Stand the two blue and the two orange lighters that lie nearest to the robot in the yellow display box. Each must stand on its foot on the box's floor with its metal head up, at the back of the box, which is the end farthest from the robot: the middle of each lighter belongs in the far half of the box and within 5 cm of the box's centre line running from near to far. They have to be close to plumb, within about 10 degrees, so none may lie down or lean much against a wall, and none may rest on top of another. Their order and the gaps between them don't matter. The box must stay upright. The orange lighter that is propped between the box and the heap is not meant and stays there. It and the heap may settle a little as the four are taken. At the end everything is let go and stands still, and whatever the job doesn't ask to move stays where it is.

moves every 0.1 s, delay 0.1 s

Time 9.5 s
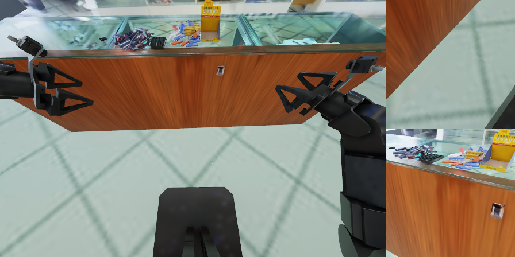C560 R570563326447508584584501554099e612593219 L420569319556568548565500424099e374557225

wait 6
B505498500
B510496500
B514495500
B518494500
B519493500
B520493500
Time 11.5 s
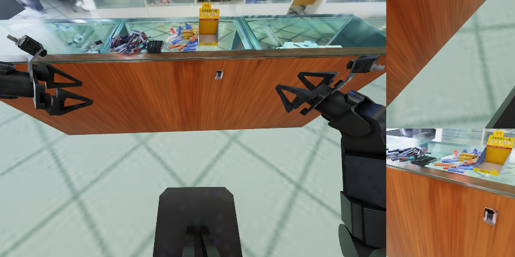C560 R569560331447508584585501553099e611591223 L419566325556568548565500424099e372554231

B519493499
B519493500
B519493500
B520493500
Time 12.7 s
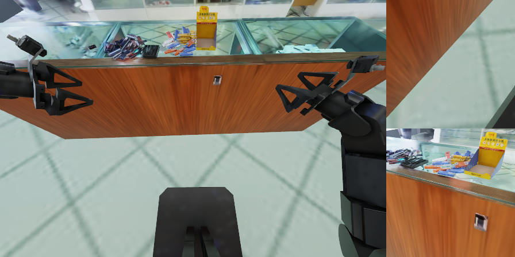C560 R569562326448508585585501552099e610592218 L419568322557568547564500423099e371556229

B520493500
B520493500
B519493500
B519493500
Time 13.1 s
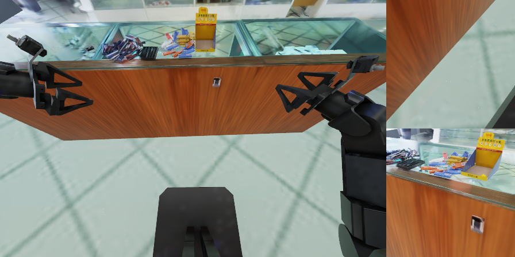C560 R571561327447508584584501554099e614592220 L422568321556568548565500424099e375556227

B519493500
B520493500
B520493499
B520493500
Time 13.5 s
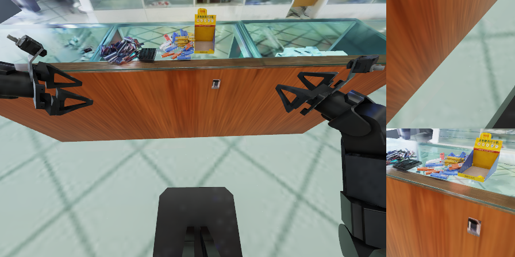C561 R570559329446508584584501554099e612589222 L420565322556568548565500424099e374553228

B520493500
B520493500
B520493500
B520493500
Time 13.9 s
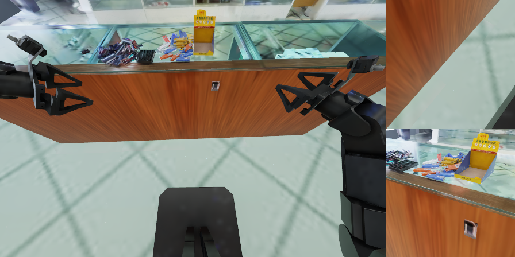C560 R568558326446508584584501554099e611588218 L419564319556568548565500424099e372552225

B520493500
B520493500
B519493499
B519493500
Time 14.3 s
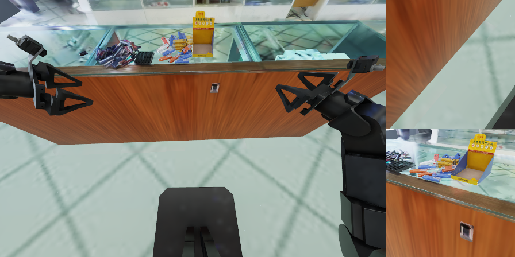C560 R572562325447508584585501553099e614593217 L422569318556568548565500424099e375557225

B519493500
B520493500
B520493500
B520493500
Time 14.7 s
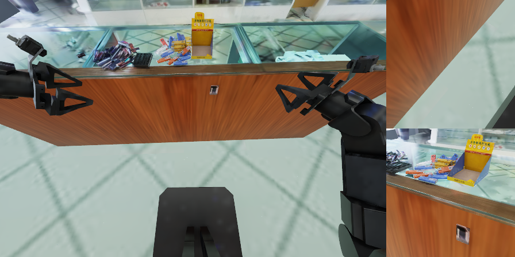C560 R569560326447508584585501553099e612591218 L419567320556568548565500424099e373554226

B520493500
B520493500
B520493500
B520492500
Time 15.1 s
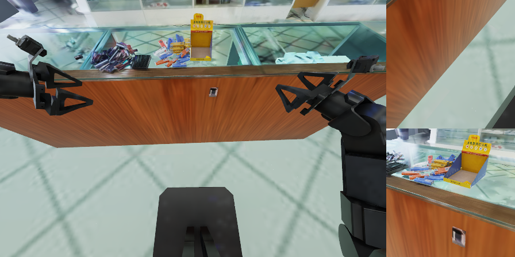C561 R571562325447508585585501553099e612592218 L421568320556568547564500424099e374556227

B520492500
B520492500
B520493500
B520493500
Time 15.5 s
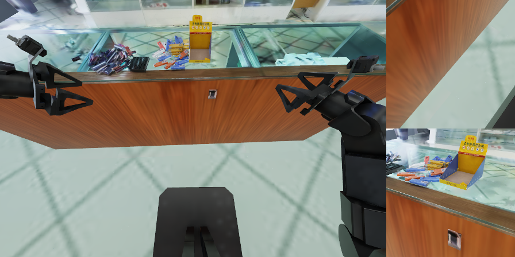C560 R570557324447508584585501553099e612588217 L420563318556568547565500424099e374551225

B519493500
B519493500
B519493500
B520493500
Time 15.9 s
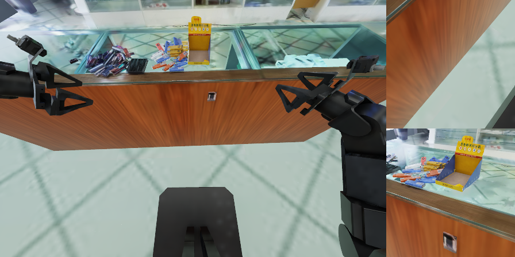C560 R572562328447508584585501553099e614593221 L422569323556568547565500424099e375556229

B520493500
B520493500
B520493500
B520493500
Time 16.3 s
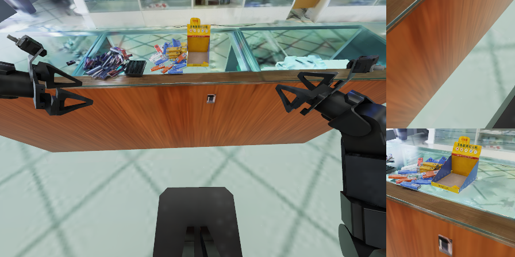C560 R571560327448508585585501553099e612591219 L421567322557568547564500423099e373554229

B520493499
B520493500
B520493500
B520493500
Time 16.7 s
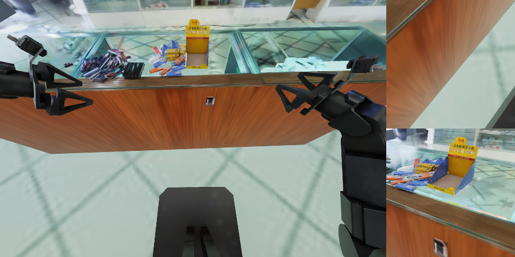C560 R572560326447508584585501553099e614591219 L422567320556568547565500424099e375554227

B519493500
B519493500
B519493500
B520493500
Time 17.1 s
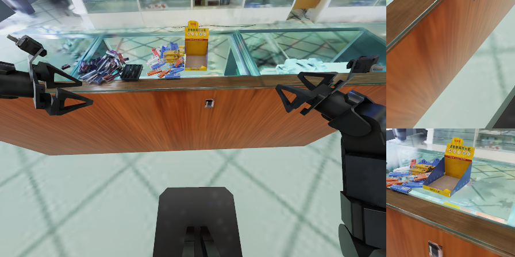C560 R568562326446508584584501554099e611593219 L419569319556568548565500424099e372557225

B520493500
B520493500
B520493500
B520493500
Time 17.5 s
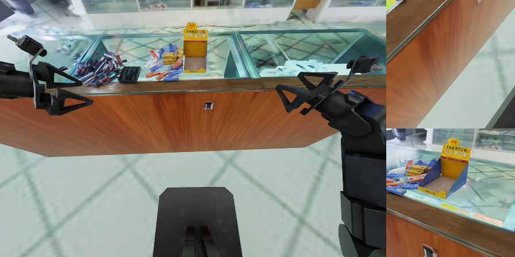C560 R569559330446508584584501554099e613589223 L419565322556568548566500425099e374553228

B520493500
B520493500
B520493500
B520493500
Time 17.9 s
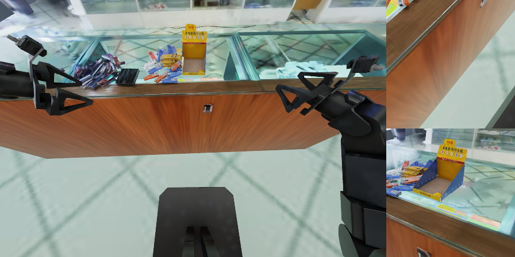C560 R571560327447508584585501553099e614590220 L422566321556568547565500424099e375554228

B519493500
B519493500
B519493500
B520493500
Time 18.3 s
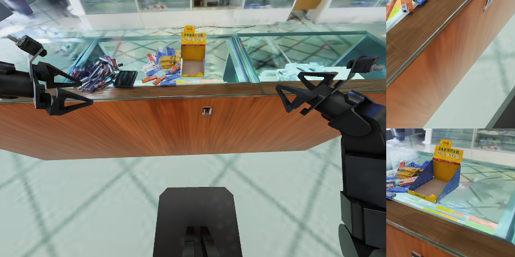C560 R569565327447508584585501553099e612595219 L420571320556568548565500424099e373559227

B520493500
B520493500
B520493500
B520493500
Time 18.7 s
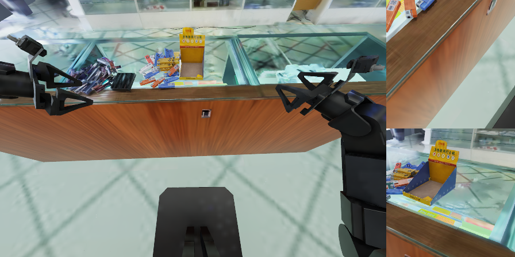C560 R571560328447508584584501554099e614591220 L421567321556568548565500424099e375554227

B520493500
B520492500
B520492500
B520493500
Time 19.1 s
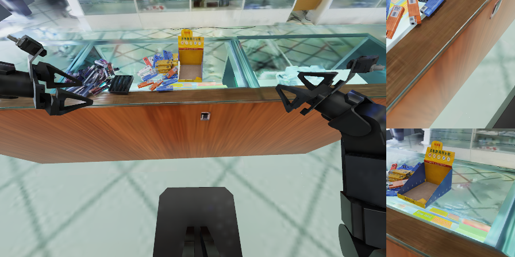C559 R571559329447508584584501553099e614590221 L422565322556568548565500424099e375553228

B520493500
B519493500
B519493500
B519493500
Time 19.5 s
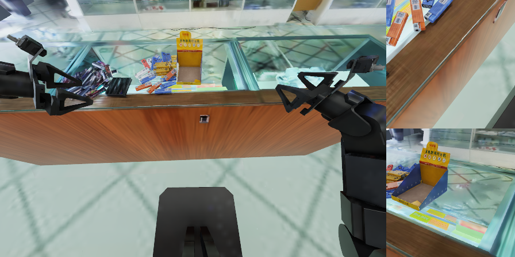C561 R570563324447508584585501553099e612593216 L421569318556568547565500424099e374557225

B520493500
B520493500
B520493500
B520493500
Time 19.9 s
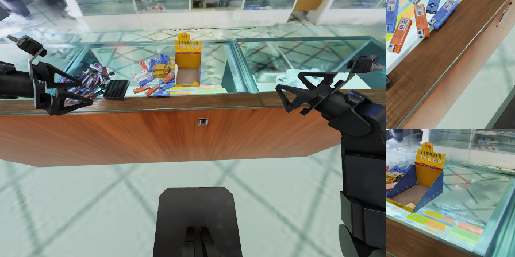C560 R569562326447508584585501553099e612593219 L419568320556568548565500424099e373556226

B520493500
B520493500
B520493499
B520493500
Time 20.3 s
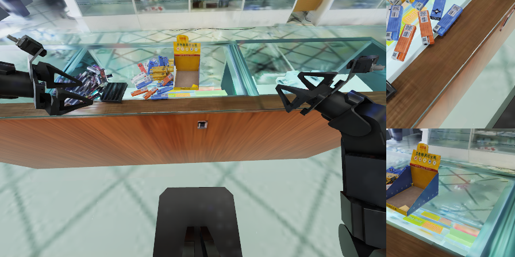C560 R570560326447508584585501553099e612590218 L420566320556568548565500424099e373554226

B520493500
B520493500
B520493500
B519493500
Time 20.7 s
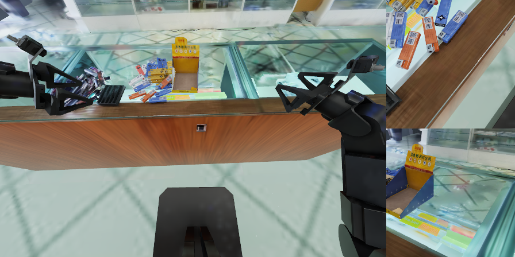C560 R572560328446508584584501554099e615591221 L422566321556568548566500425099e377554226

B519493500
B519493500
B520493500
B520493500
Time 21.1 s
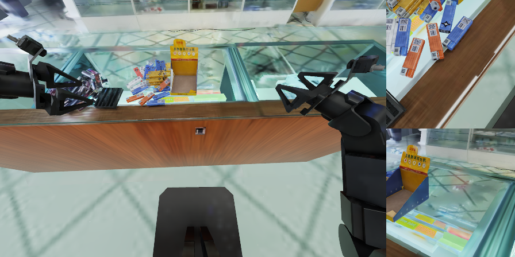C560 R567561328446508584584501554099e610592221 L417567321556568548565500424099e371555227

B520493500
B520493500
B520492500
B515494500
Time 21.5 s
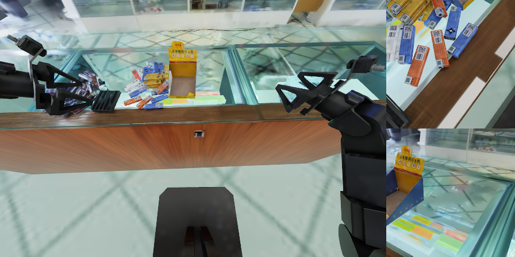C560 R573559332447508584585501553099e615590224 L423565326556568548565500424099e376553232

B510496500
B506497500
hold
hold
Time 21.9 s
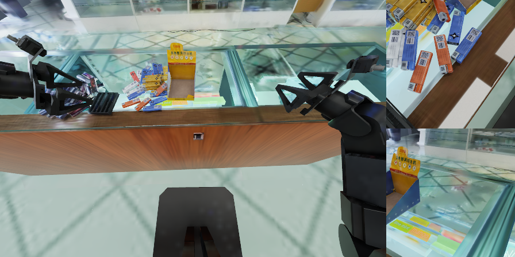C560 R570560326448508585585501553099e612591218 L420567321557568547564500423099e373554227

hold
hold
L506507505500500500460
L511515510500500500460
L522530519499497501460
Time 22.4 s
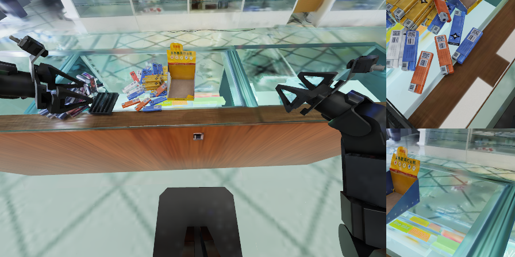C560 R570560326448508585585501553099e612591218 L422569322556568547564501423065e375558230

L528540525497494501471
L533543524495492501487
L529543524493488505500
L525535518495491504500
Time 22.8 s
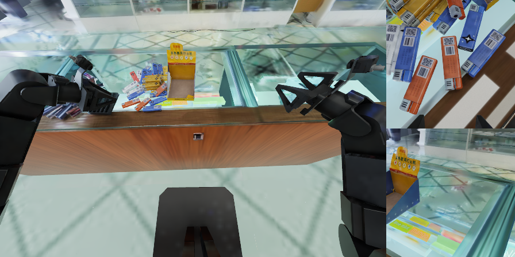C560 R570560326448508585585501553099e612591218 L430587332543575551576501435036e382569237

L523529514497495501500e516516515
L511522509498497501500e508506508
L506516506
L501508505
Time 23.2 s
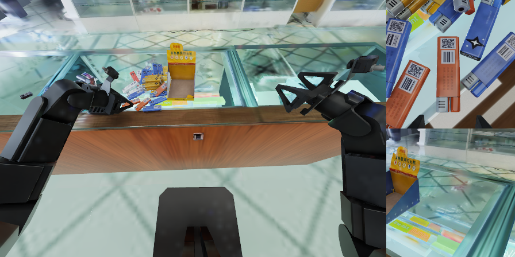C560 R570560326448508585585501553099e612591218 L436595336540576550578500438036e387575241

L501504503
L500501502
L500500502
L500500502
hold
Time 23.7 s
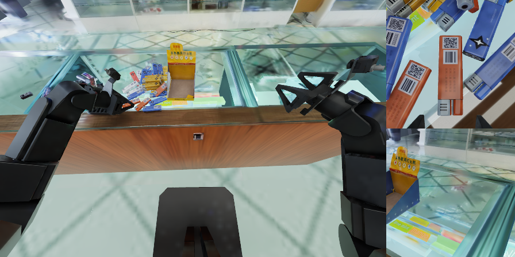C560 R570560326448508585585501553099e612591218 L436597336540577550579500438036e388576241

hold
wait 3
L501506502
L503512504
L505519504
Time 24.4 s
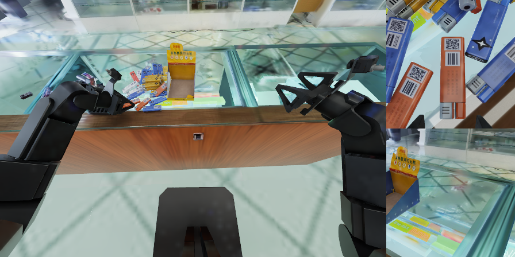C560 R570560326448508585585501553099e612591218 L437598337539577551579501438036e389576242

L505521505
L503518504
L502514503
L500508503
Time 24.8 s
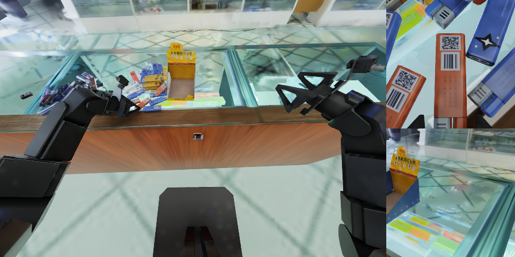C560 R570560326448508585585501553099e612591218 L439606339540577551578500438036e391579243

L500504502
hold
hold
hold
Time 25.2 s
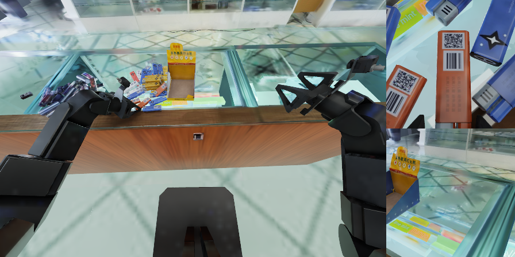C560 R570560326448508585585501553099e612591218 L439608340540577550579500438036e392579243

hold
L501499500500500500478
L500499500500500500478
L500499500500500500489
L500499500500500500491
